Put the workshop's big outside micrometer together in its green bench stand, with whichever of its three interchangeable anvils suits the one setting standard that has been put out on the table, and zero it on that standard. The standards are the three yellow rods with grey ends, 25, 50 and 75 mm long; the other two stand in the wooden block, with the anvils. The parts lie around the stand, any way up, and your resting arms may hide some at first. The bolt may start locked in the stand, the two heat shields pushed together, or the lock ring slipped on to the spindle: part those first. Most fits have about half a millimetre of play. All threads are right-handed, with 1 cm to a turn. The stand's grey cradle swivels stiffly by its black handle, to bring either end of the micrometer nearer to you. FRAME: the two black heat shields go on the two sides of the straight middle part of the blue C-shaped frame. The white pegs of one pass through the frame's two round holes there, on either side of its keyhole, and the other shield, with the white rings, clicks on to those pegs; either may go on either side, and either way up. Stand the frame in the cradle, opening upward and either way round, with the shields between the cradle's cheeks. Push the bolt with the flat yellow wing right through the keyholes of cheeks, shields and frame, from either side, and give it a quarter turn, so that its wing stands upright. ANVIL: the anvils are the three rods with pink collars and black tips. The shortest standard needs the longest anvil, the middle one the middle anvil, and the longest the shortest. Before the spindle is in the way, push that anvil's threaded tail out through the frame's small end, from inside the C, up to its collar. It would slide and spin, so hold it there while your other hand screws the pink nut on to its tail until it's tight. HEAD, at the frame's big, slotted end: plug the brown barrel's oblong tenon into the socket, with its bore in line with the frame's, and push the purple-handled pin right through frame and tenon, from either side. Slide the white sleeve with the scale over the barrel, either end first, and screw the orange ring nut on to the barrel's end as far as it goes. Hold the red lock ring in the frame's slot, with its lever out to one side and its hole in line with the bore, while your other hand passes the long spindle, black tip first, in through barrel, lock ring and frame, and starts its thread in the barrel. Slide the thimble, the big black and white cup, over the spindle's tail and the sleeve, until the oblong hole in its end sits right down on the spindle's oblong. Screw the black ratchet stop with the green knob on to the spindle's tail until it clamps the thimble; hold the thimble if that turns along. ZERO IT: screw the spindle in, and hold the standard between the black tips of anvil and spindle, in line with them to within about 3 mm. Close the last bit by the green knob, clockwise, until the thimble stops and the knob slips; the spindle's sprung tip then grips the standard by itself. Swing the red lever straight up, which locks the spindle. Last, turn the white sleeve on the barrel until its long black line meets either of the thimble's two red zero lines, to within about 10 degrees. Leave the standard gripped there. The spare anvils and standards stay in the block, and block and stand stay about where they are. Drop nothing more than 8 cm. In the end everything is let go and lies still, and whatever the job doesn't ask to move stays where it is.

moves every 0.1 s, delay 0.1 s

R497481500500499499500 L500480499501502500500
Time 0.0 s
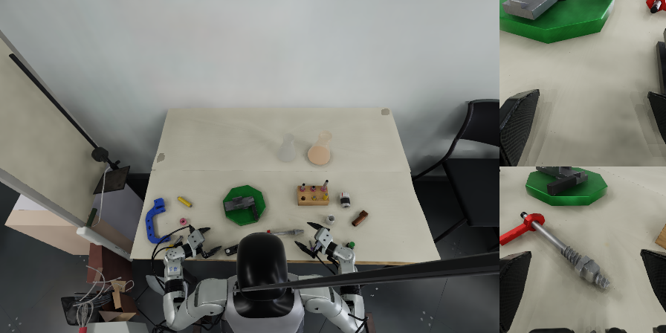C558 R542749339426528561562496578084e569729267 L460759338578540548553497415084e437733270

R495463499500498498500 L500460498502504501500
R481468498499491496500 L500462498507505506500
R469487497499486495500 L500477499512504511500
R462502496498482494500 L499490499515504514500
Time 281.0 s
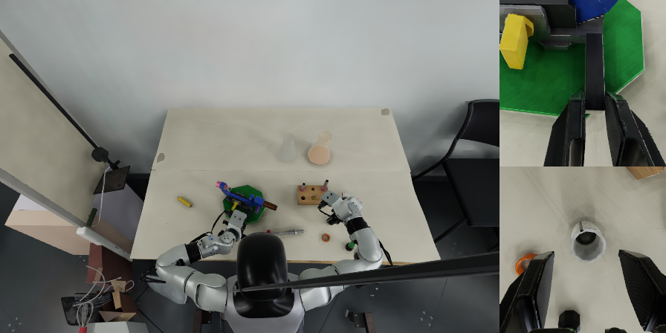C558 R574751352489598514578499563049e578696305 L487756353537564567588498453014e431714304

L497498502500506500490
L494499502500510500490
L493498502501511500490
L493498503501511500490
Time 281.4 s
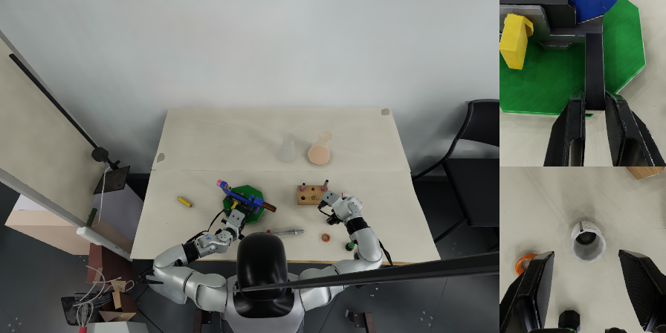C558 R574751352489598514578499563049e578696305 L486756353541565564585498447014e429712303

L493499503501512500490
L493499503500512500490
L495498503500508500490
L498499502500504500490
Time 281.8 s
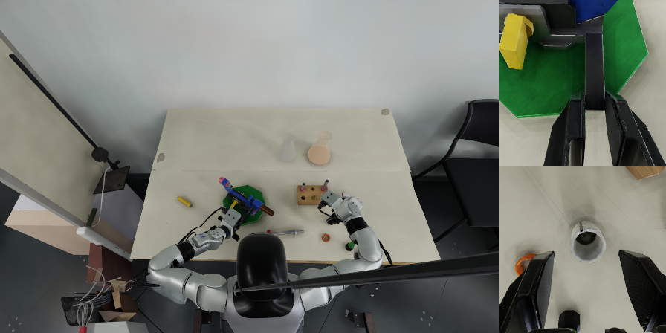C558 R574751352489598514578499563049e578696305 L483756354550565558577498436014e427709301

L500499502
L500498502501500500514
L500498502501500500514
L500498502500500500511
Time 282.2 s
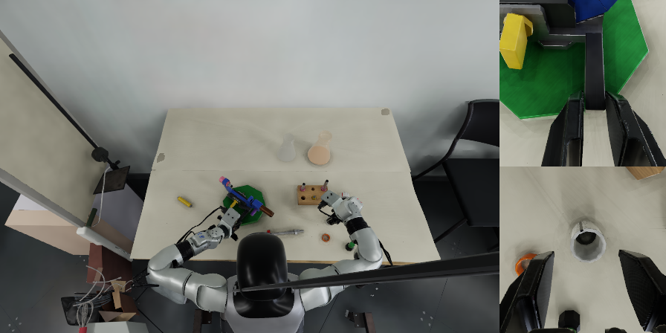C558 R574751352489598514578499563049e578696305 L483756354551565557575498434021e427708301

L500498502
hold
hold
hold
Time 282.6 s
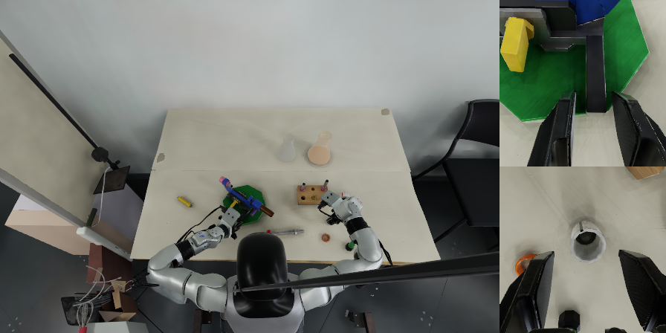C558 R574751352489598514578499563049e578696305 L483756354551565557575499434027e427708301

hold
hold
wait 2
R500504500500508500500 L496494496
R500508501500516500500 L491489491
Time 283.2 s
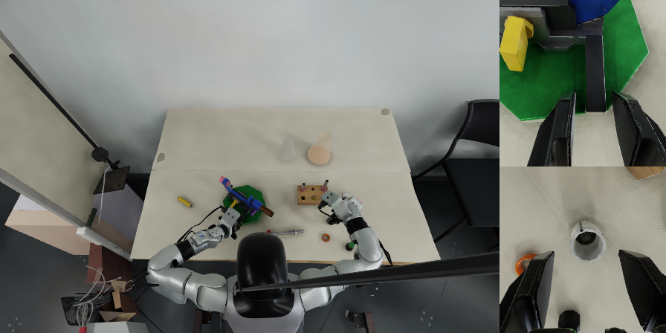C558 R575751352490598514578499562049e578696305 L483755354551565557575498434027e427707300

R498511501500522501500 L490485486
R497511500499521501500 L492485485
R498507499499515501500 L496490488
R499508500500511501500 L500495493
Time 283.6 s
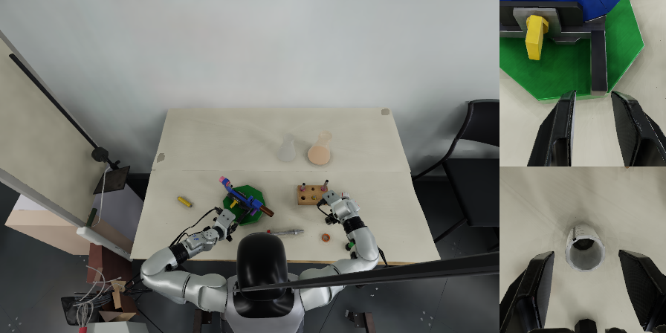C558 R574754353494599516590498544049e577700307 L479751351550565557576500435027e425702296

R499511500500508501500 L502499497
R497513501500507502500
R498510501500506501500 L500501498
R498509501499505501500 L499501499
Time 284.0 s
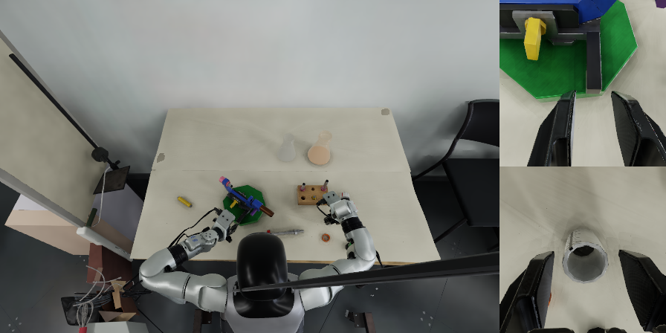C558 R575758353496598517594498534049e577703308 L479750350551564557575499434027e424701295

R498507500499504501500 L499501499
R498507500
R498507501e500497501
R497507499e500496501
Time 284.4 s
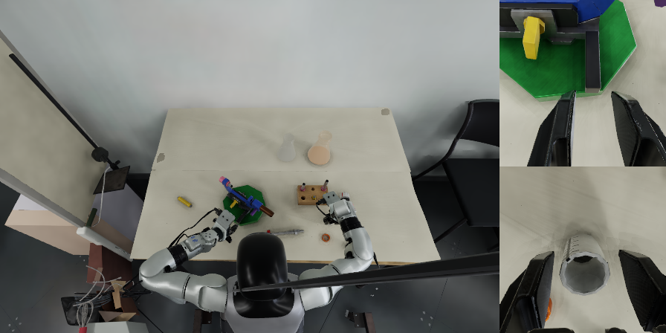C558 R575760354497599517595498530049e576704308 L479750349551564557575498434027e424701295

R497506499
R498504498
hold
R498500500500499501460
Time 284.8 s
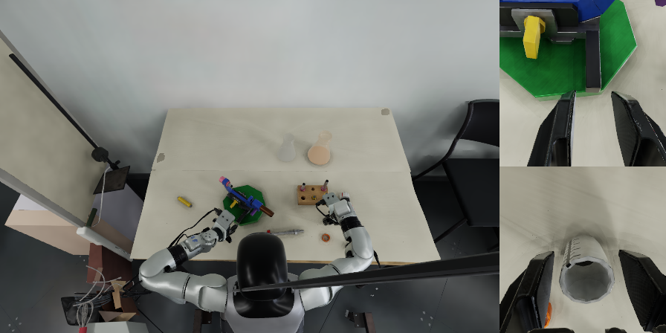C558 R574761354497599516595498530049e576704309 L479750349551565557575498434027e424701295

R499500500500500500460
R499500500500500500465
R499500500500500501471
R499500500500500501471
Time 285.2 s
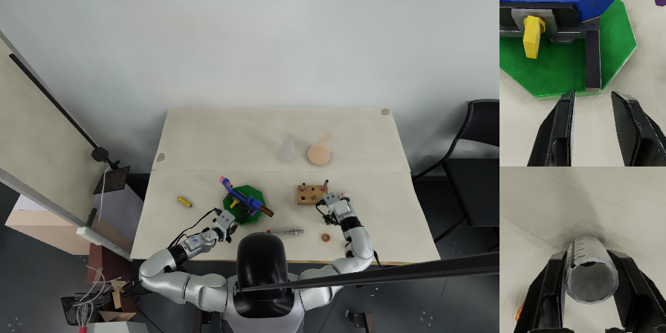C558 R574761354497599516595498530030e576703309 L479750349551565557575498434027e424701295

R499500500500500500471
hold
hold
hold
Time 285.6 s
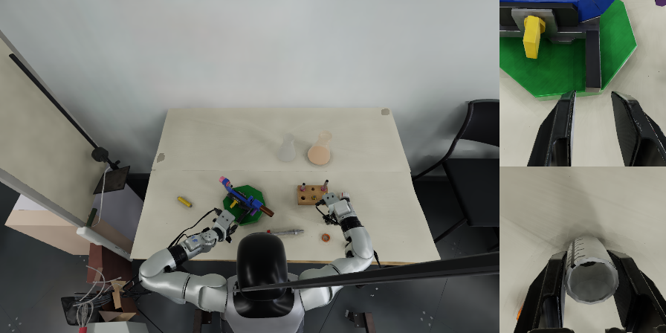C558 R574761354496599516595499530030e576703309 L479750349551565557575498434027e424701295

hold
L514495496499503495500
L529490493497506489500
L528489493498506490500
R500490500 L530485492498506489500
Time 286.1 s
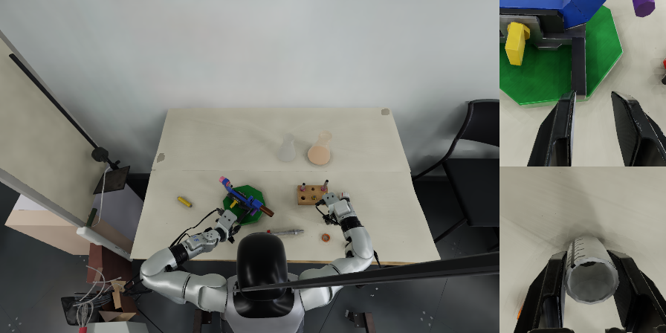C558 R574761354496599516595498530030e576703309 L484749348557562554573492432027e425702296

R500479500 L533481490497507487500
R500481499 L528484492498506489500
R495487497504497502490 L527482491498506488500
R489488497508495503490 L530478489498507486500
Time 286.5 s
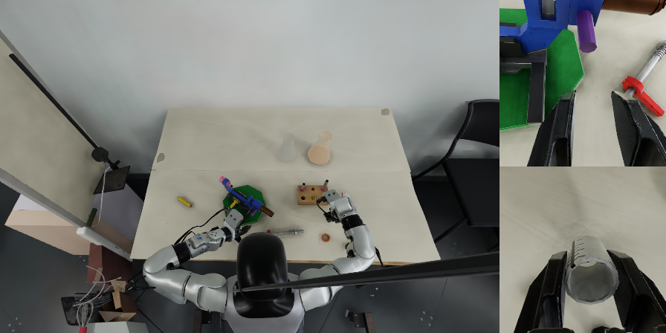C558 R574756354496598517595498530030e576701308 L493744346568556548567481428027e426704299

R490489501508495503490 L525481491498506489500
R483489505512493504490e507490485 L523480490498506489500
R481491504516492505490e509489478 L526476487498507486500
R475493501518490507490 L521480489499506489500
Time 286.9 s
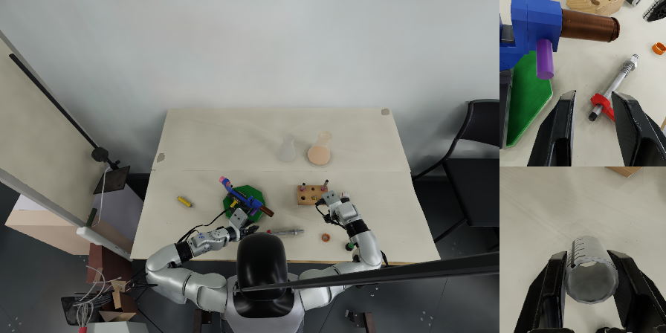C558 R571753353492596527593498536030e579699303 L501739343577547542559470425027e427705301

R469491504520488508490 L512487494500503494500
R470486508522488508490 L505494498
R470485508522489508490 L504495498
R471485508522489508490 L504496498
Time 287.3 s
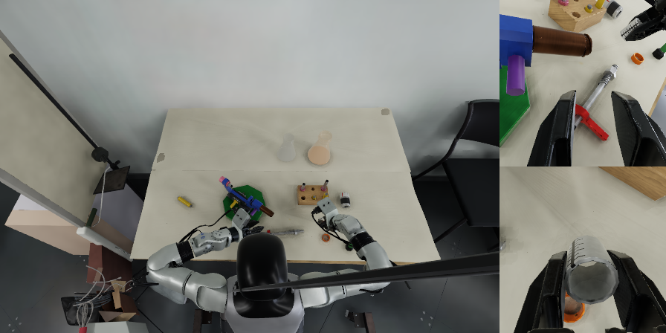C558 R563752351480588543588497547030e583695294 L504735342581542540555466424027e427706301

R471485508523489507490 L504496498
R472485507523489507490 L502497499
R473485506522488507490 L501498500
R475485505522488506490
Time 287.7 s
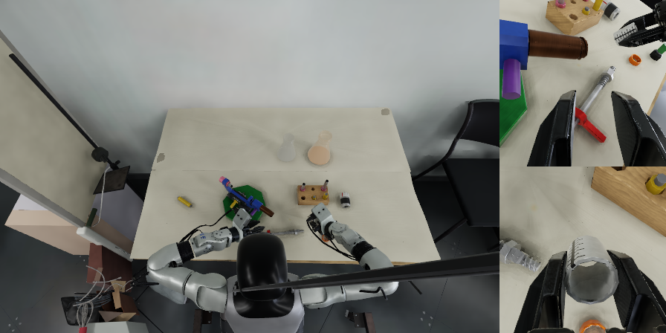C558 R554750351466573559582494556030e583691289 L505735341582541539554466423027e427706302

R475486503522488505490
R475489501521489505490
R475491499520489506490
R476492497519489506490
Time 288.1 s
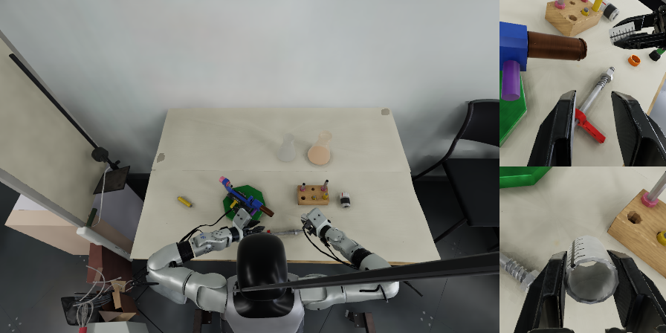C558 R545745352452554570576485564030e584694287 L505734341582541539554466423027e427706302

R478493496519488505490
R479494497518489504490
R479495496518489504490e498524499
R478495495518489504490
